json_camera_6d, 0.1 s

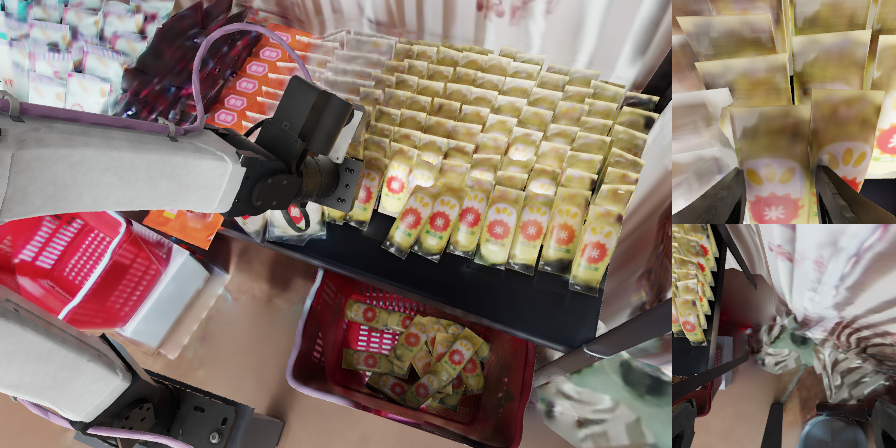R 445 5 203, 26 1 97, 95 20 -25, 90. L 9 -68 612, 36 -11 93, 90 32 -31, 35. Camera 1022, -15 -45 -88
{"right": {"position": [0.445, 0.005, 0.203], "rotation": [0.193, -0.980, -0.045, 0.947, 0.198, -0.252], "gripper": 0.090}, "left": {"position": [0.009, -0.068, 0.612], "rotation": [0.260, -0.942, -0.211, 0.896, 0.317, -0.310], "gripper": 0.035}}

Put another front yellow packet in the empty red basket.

{"right": {"position": [0.445, 0.005, 0.203], "rotation": [0.193, -0.980, -0.045, 0.947, 0.198, -0.252], "gripper": 0.090}, "left": {"position": [0.010, -0.078, 0.616], "rotation": [0.244, -0.946, -0.215, 0.904, 0.302, -0.302], "gripper": 0.029}}
